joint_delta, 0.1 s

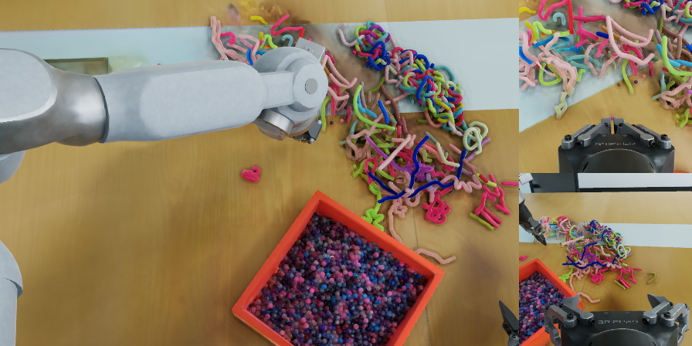R joints -121 73 71 134 20 -32 -38, 293 -342 169, 77 22 -60, 26 -97 -2, 102. L joints -14 -73 83 -73 -140 34 -45, 556 -2 37, 23 -8 -97, -32 -95 0, 5. Camera 114 15 1009, 35 3 -94, 10 -100 0

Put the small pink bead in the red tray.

L467519499425518526507495
